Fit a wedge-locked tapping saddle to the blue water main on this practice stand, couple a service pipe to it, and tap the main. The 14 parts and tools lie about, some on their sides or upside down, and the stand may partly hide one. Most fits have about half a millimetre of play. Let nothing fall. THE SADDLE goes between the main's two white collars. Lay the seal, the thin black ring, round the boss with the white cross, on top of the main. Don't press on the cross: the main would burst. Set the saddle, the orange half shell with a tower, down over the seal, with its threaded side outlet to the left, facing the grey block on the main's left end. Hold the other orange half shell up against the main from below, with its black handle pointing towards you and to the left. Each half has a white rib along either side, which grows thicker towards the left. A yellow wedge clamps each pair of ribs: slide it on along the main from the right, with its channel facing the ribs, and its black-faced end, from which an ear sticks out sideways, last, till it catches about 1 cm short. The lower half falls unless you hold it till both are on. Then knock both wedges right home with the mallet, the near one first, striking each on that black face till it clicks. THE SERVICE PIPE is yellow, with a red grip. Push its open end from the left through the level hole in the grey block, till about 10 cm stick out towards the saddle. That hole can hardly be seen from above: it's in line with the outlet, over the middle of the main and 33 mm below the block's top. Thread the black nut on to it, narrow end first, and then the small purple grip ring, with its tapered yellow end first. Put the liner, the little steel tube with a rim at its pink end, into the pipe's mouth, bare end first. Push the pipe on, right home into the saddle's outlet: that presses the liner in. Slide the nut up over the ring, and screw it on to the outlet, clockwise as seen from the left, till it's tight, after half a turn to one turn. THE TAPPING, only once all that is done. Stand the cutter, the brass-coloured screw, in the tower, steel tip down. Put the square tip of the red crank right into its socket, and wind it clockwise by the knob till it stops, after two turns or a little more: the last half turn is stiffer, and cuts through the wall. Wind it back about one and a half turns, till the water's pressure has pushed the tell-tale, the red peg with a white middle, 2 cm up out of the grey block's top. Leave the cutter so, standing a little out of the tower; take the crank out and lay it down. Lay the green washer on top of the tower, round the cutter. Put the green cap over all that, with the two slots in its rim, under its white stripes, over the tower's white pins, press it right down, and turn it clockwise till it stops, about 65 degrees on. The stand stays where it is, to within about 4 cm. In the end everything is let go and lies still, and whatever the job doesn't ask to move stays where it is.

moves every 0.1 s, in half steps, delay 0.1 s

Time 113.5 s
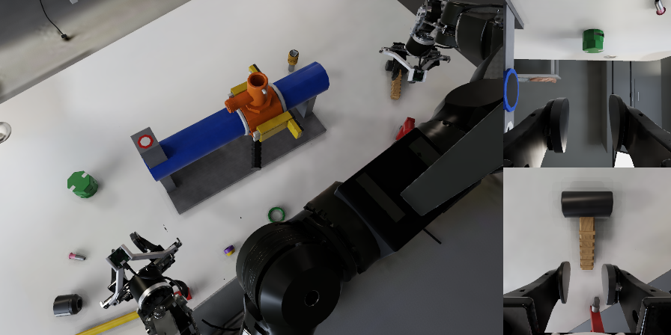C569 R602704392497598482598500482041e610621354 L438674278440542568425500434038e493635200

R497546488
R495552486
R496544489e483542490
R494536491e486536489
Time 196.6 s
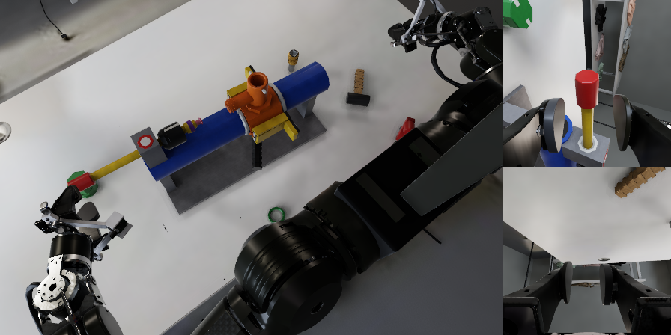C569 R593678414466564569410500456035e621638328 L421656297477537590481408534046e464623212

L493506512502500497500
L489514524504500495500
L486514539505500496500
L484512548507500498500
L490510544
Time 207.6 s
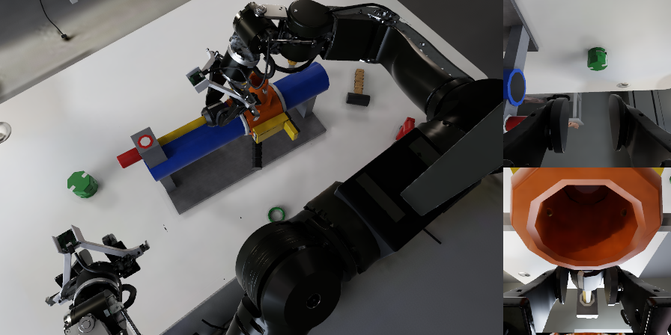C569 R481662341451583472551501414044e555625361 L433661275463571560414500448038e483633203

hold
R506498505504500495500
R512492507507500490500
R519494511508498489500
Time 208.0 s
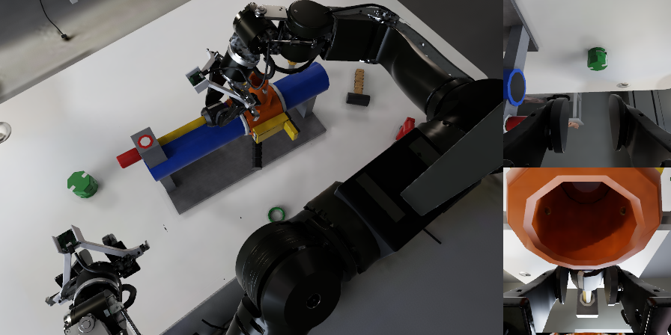C569 R482662342453584474550501414044e555625361 L433661275463571560414500448038e483633203

R519498514506498492500
R516498512
R517496510
R514496508
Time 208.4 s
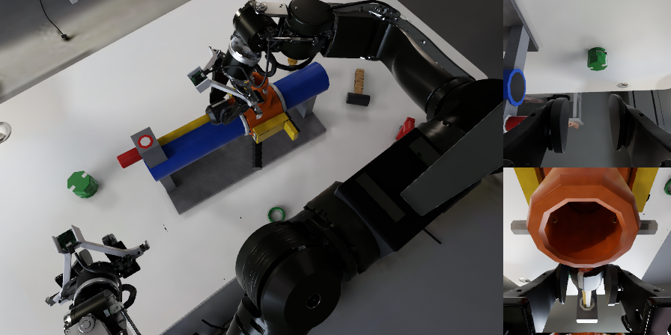C569 R484662343455586475551501414044e555624362 L433661275463571560414500448038e483633203

R510498507
R508498506
R508498506
R508498506
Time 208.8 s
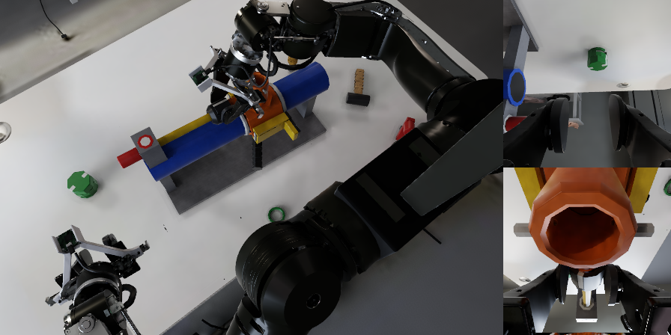C569 R484662343455586475551501414044e556624362 L433661275463571560414500448038e483633203

R510500507
R503498502
hold
hold
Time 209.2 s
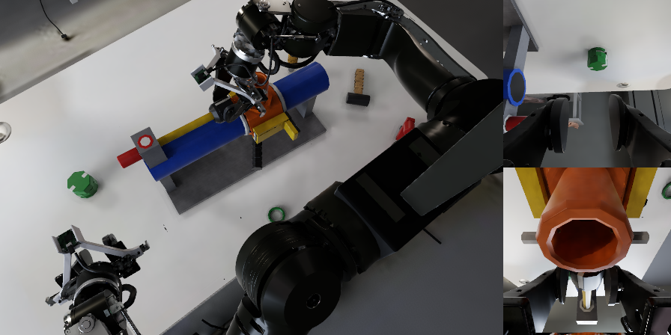C569 R485662344456586475551501414044e557623362 L433661275463571560414500448038e483633203

hold
R500500500499500502490
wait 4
R503498500
R506498499498498499490
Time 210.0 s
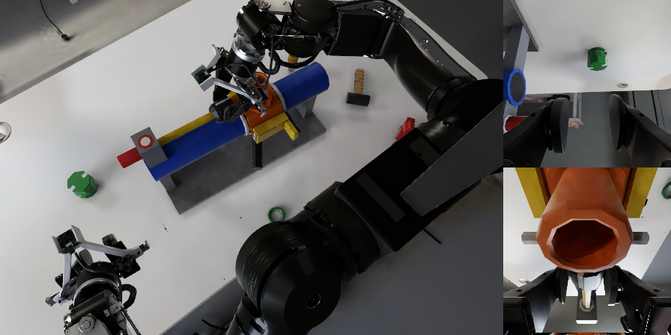C569 R485662344456586475551501414044e557624362 L433661275463571560414500448038e483633203

R508500496510496507490
R510502490522496514490
R511504488536496522490
R511508486541496525490
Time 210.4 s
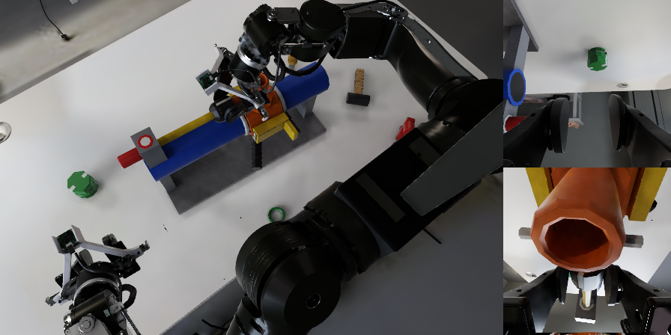C569 R485661344447584489550521416044e560626362 L433661275463571560414500448038e483633203

R511510486544496528490
R511514486547496527490
R509514487547498527490
R508516489544498528490
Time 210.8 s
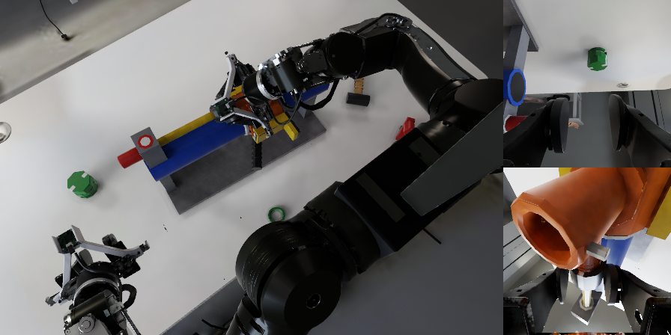C569 R485661345431571514543555429044e564631360 L433661275463571560414500448038e483633203

R504506498543500526490e528568459
R501496508544502528490e529572454
R502500504523504517490
R504506501505504504490
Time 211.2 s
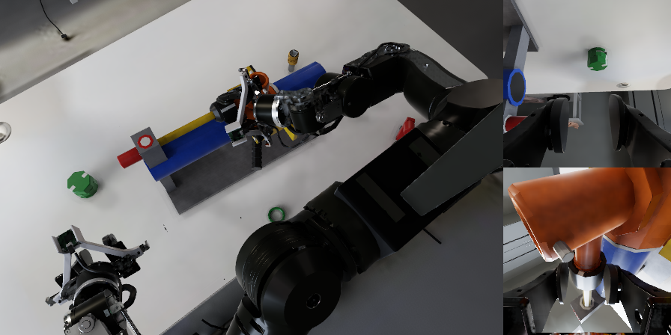C569 R485660345419550532530581450044e568640355 L433661275463571560414500448038e483633203

R502502504
R502500504
R502500504
R502500504
R502500504
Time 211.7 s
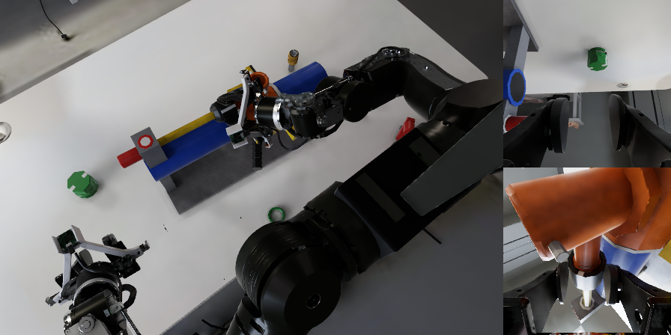C569 R485660345419548533529582451044e569642354 L433661275463571560414500448038e483633203

hold
R500500503500502500514
R500500503500502500513
R499498502502500501509
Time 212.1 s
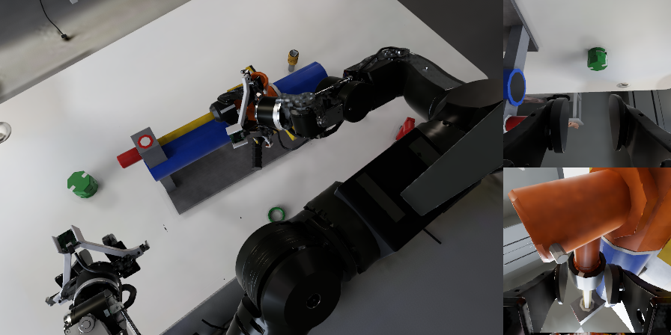C569 R485660346420549535529582451051e569642353 L433661275463571560414500448038e483633203

hold
hold
hold
R492490507488502496512
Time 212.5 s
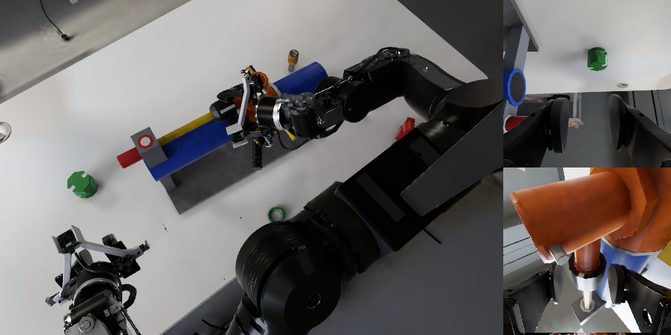C569 R485660346420549535529582451056e568641354 L433661275463571560414500448038e483633203

R486482512479504492512
R485482517467504483507e474482511
R491488513459502475500e474474515
R493494510453502473500
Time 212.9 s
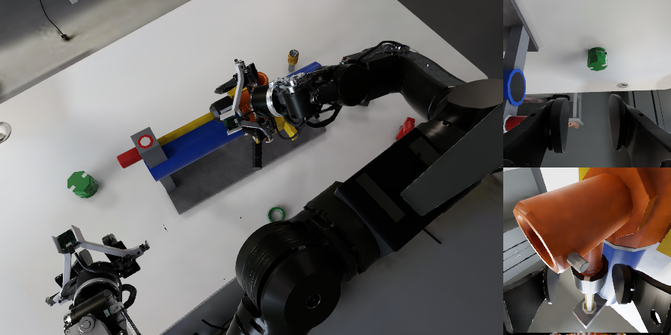C569 R485661347427564525537567435068e566639355 L433661275463571560414500448038e483633203

R491494508451502472500
R494496508450502470500
R495496504451502469500e470444527
R498496499456500472492e474442525
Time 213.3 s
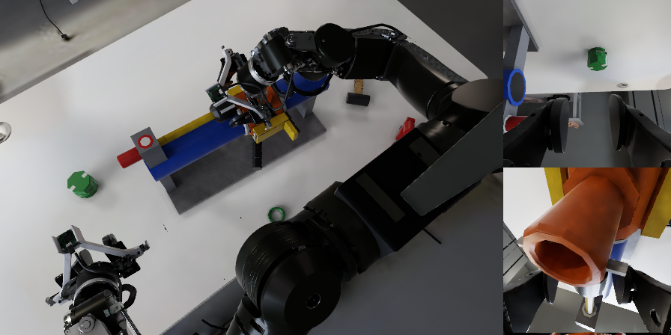C569 R486663346444583497547528416068e561633358 L433661275463571560414500448038e483633203

R498492499463498475492
R499492494478496486465
R499494487489494494469
R505496484507492508483e512480511
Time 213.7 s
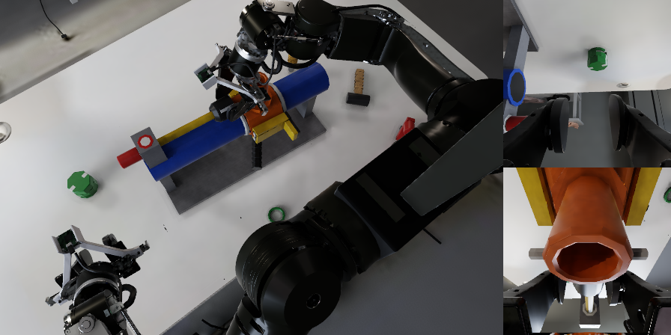C569 R487663345457587476550501414043e559626361 L433661275463571560414500448038e483633203

R506496485523494517488e525484513
R511500486536494522488
R509502482539492524488
R505506479543494529490
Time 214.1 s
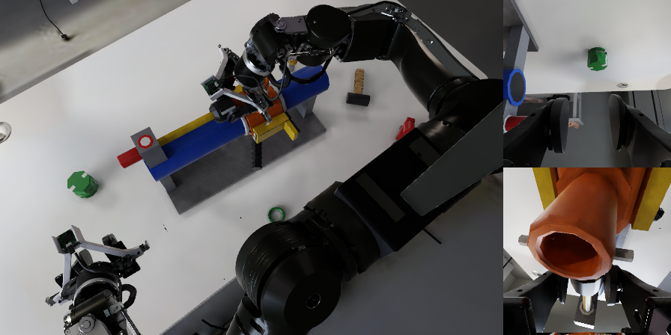C569 R486662345446584494549525417043e561625362 L433661275463571560414500448038e483633203

R505508479545494530490
R504508481545494530490
R503510482543496529490e523568462
R500500490543498529490e523574455
